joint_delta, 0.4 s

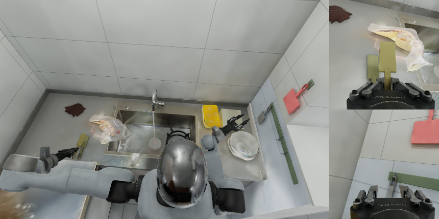R joints -64 80 19 99 -10 -16 64, 522 -444 461, 53 -80 28, -84 -49 23, 46. L joints 55 25 57 -84 -113 -19 49, 280 638 300, 69 -25 -68, -10 -96 25, 14. Camera -149 42 1443, 57 3 -82, 8 -100 2

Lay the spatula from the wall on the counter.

R577506526441593496546501 L536484471514515486424486
